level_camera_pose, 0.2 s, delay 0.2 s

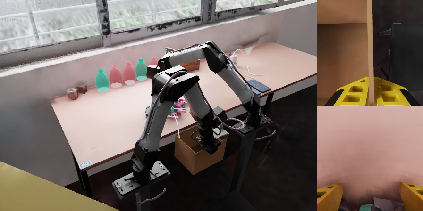R 47 724 1120, 4 100 -4, 84 -2 54, 71. L 236 788 817, 27 95 16, 53 -1 -85, 3. Camera 739, 0 55 84, 100 0 0
R512681530504600496584498554071 L559697454527595516553499415003

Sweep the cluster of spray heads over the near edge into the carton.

R516678523509599488585499553070 L559696454528595517554499416000
